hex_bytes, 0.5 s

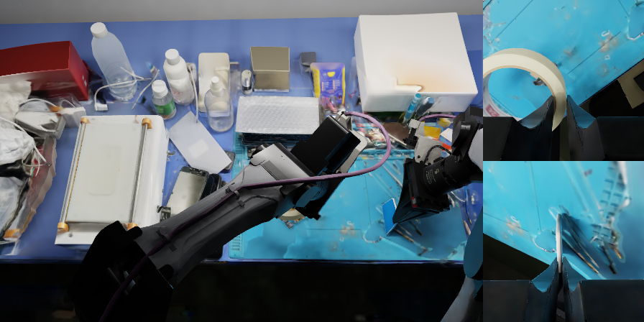R 265 833 296, -48 88 1, 88 48 -1, 4. L 88 753 298, 32 89 34, 74 -1 -67, 13. Camera 867, -4 89 45, 100 5 0

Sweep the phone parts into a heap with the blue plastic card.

80C8027F380380D7FDFFF7688469127DE7BE83DFFF
